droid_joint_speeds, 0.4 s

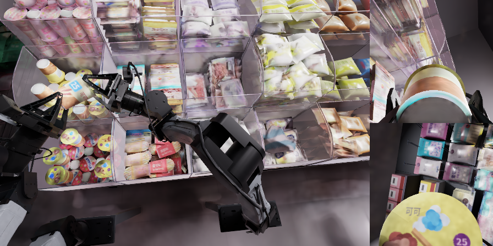R joints 43 127 76 73 -27 94, 376 177 309, 28 90 34, 20 29 -94, 98. L joints 14 56 25 34 42 -74, 330 247 317, 88 -47 3, -17 -25 95, 45. Camera 83 -38 705, 39 -7 -92, -8 -100 4

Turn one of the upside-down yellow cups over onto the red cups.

[0.03, 0.03, 0.06, -0.02, 0.03, -0.02, 0.00, 0.00, 0.00, 0.00, 0.00, 0.00, 0.00, 0.66]
